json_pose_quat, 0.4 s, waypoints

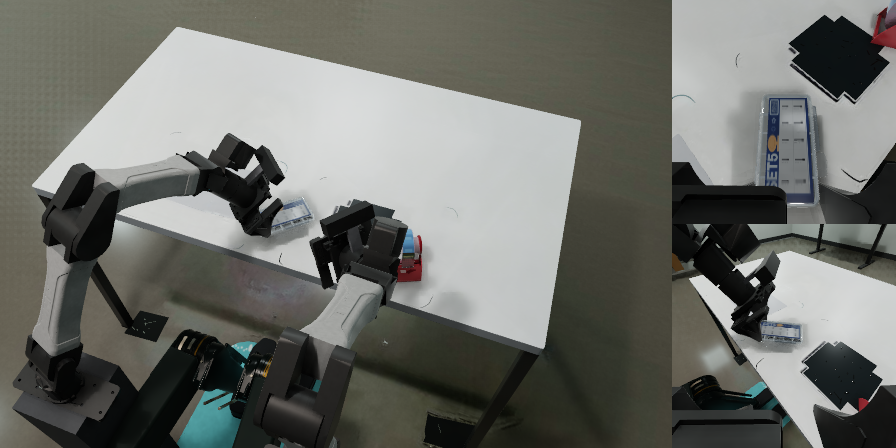R 368 -161 122, 56 68 -48, 77 -64 -2, 71. L 463 57 29, 40 -43 -81, -71 -71 3, 69. Camera -210 -371 1049, 57 21 -80, 34 -94 0
{"right": {"position": [0.368, -0.161, 0.122], "rotation": [0.222, -0.781, -0.361, -0.458], "gripper": 0.071}, "left": {"position": [0.463, 0.057, 0.029], "rotation": [0.131, 0.881, -0.360, 0.279], "gripper": 0.069}}

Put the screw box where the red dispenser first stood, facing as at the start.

{"right": {"position": [0.369, -0.160, 0.122], "rotation": [0.226, -0.777, -0.364, -0.461], "gripper": 0.072}, "left": {"position": [0.481, 0.048, 0.049], "rotation": [0.061, 0.927, -0.172, 0.328], "gripper": 0.058}}
